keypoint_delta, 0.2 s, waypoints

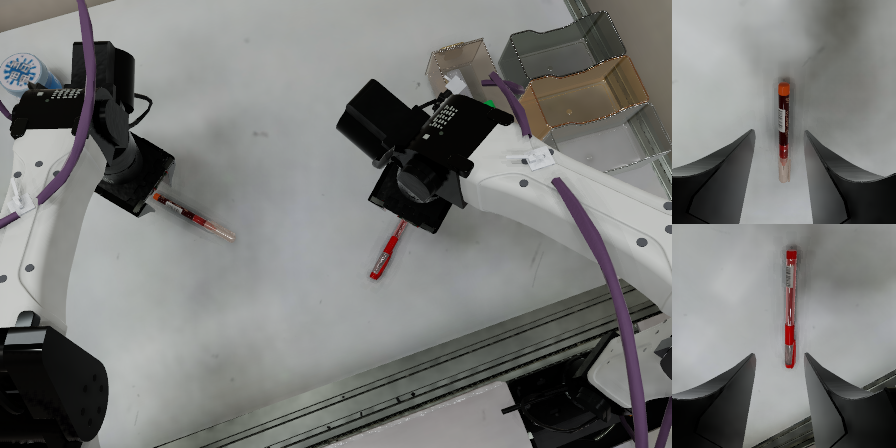R 91 662 195, 9 97 24, 88 4 -48, 39. L -257 697 229, -22 97 10, 49 2 87, 39. Camera 753, 0 97 25, 100 0 0

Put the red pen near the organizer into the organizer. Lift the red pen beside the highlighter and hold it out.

R497527495512504497519496491 L500500500498500497502500504
